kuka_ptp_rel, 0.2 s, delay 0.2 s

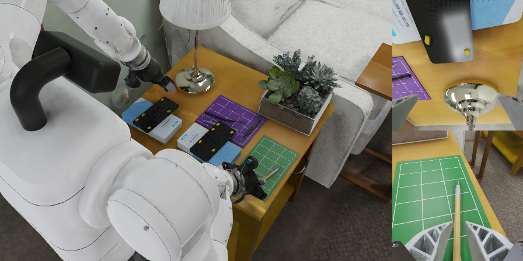R joints -89 -74 50 -87 42 14 -48, 462 -137 32, 75 -16 -64, -21 -98 0, 22. L joints -16 -57 82 -79 40 -1 7, 549 301 120, 46 -14 -88, 17 98 -7, 88. Camera -199 -396 1089, 51 38 -77, 60 -80 0

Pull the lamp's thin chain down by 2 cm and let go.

R: GRIP(23.4)
L: PTP_REL {A1 -1.03, A2 1.54, A3 0.25, A4 -0.08, A5 2.03, A6 4.41, A7 0.81}
L: GRIP(88.3)
